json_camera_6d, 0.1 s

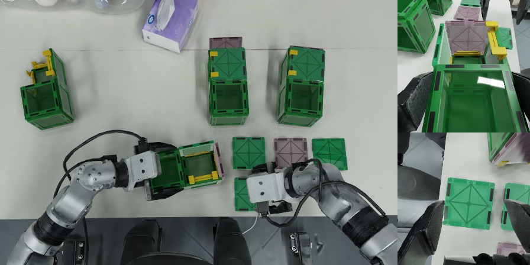R 118 122 803, -54 23 81, -14 -97 19, 67. L -48 74 786, 87 -5 49, 19 96 -22, 81. Camera 860, 0 -24 -97
{"right": {"position": [0.118, 0.122, 0.803], "rotation": [-0.833, 0.012, -0.554, -0.139, -0.972, 0.188], "gripper": 0.067}, "left": {"position": [-0.048, 0.074, 0.786], "rotation": [0.461, -0.285, -0.840, 0.185, 0.957, -0.223], "gripper": 0.081}}

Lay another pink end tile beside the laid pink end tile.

{"right": {"position": [0.115, 0.104, 0.790], "rotation": [-0.799, 0.342, -0.495, -0.431, -0.900, 0.073], "gripper": 0.036}, "left": {"position": [-0.057, 0.075, 0.796], "rotation": [0.482, -0.326, -0.813, 0.222, 0.943, -0.247], "gripper": 0.066}}
